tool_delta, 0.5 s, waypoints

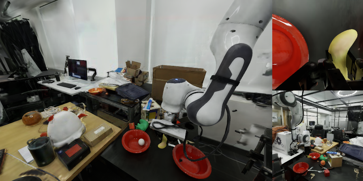R 154 450 399, -2 100 1, -89 -2 46, 26. Camera 563, 0 36 93, 100 -1 0

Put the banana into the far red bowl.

R512652516499500427479
